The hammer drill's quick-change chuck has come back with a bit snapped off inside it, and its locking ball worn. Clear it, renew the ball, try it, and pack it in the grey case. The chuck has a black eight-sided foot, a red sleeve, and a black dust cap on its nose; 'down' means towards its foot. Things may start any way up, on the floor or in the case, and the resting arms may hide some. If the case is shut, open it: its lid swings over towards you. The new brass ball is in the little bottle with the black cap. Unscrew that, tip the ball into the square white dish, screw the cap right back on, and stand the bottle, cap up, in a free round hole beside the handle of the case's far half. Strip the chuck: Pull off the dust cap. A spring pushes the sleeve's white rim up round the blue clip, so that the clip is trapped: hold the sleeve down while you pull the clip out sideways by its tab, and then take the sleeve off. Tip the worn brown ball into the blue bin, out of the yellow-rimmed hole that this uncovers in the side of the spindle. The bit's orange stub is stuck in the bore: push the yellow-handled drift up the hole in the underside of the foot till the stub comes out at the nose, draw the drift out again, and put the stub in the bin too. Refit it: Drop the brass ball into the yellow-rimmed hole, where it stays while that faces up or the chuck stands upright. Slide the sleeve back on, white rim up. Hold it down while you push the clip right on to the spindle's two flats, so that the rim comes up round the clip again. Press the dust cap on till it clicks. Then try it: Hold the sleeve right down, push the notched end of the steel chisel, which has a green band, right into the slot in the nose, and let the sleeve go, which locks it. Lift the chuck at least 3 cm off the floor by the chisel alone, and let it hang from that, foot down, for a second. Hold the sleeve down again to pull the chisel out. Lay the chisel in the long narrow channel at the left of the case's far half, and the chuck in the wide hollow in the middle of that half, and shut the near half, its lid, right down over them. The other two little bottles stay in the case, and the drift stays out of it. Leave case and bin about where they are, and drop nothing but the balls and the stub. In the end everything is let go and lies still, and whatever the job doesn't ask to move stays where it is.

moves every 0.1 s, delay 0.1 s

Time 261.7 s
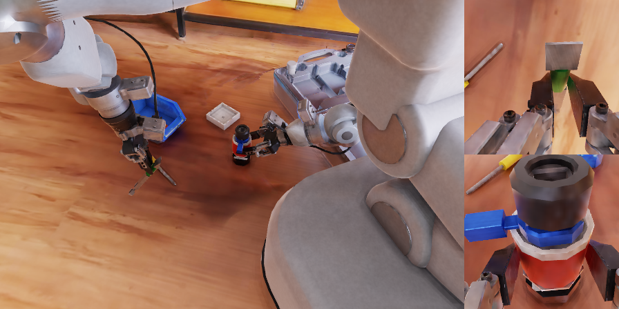C548 R505701437415549520523500597052e643611428 L457673397526597496499497400014e445540333

L516491515500501494490
L515491517501501495490
L521488519500501492490
Re499499505 L527485526501502490490
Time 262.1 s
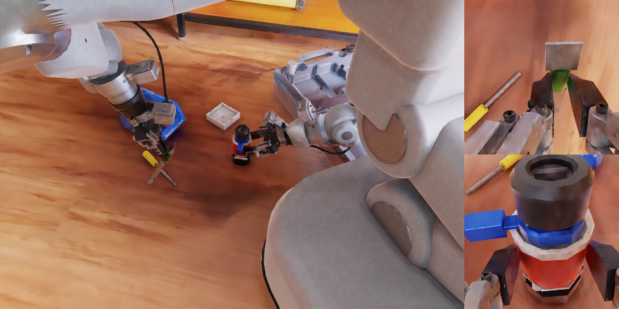C548 R505701437415549520523500597052e643611428 L465670402535594495497496400014e445543336

Re499499505 L514490517501501495490
L513490516500501495490
L521487518500501493490
L527485526501502491490
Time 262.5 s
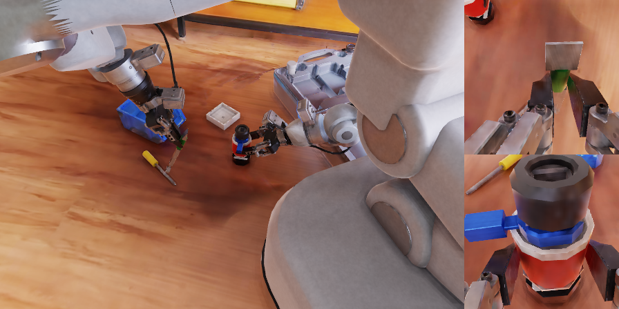C548 R505701437415549520523500597052e642611429 L473666408544590494495495400014e445547340

L516489516500502495490
L515490517501501495490
L520487519500502493490
L527484525501503491490
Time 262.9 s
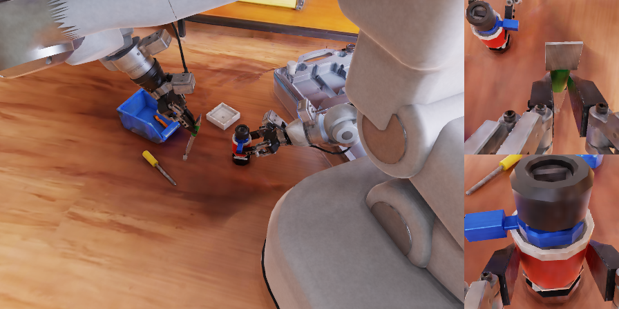C548 R505701437415549520523500597052e642611429 L483660416554584491491495401014e444551345

L516489518501501494490
L514490516501501495490
L520487518500502493490
L527484525501503491490
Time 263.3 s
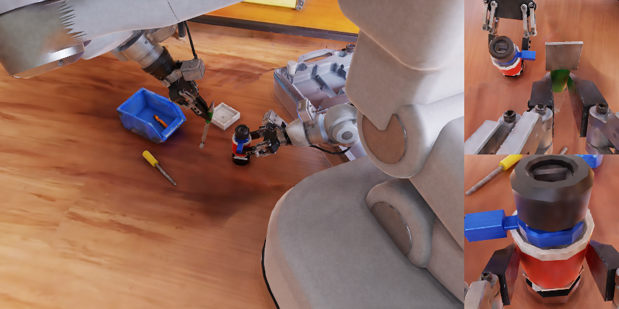C548 R505701437415549520523500597052e642611429 L490656422560579490488496401014e445555350

L515490517501501494490
R500502500 L515490516501501495490
R500504500 L519487517500502493490
R500505500 L523485521501502492490
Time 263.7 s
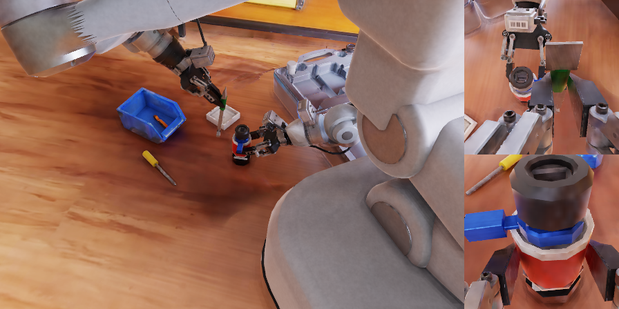C548 R505701437415549520523500597052e642611429 L499652429568573488485498401014e445559356

R500504500 L515490517500501495490e499498519
R500504500 L511499512500501496490e499497518
R500504500 L508506508
R500504500 L506509505500500498490
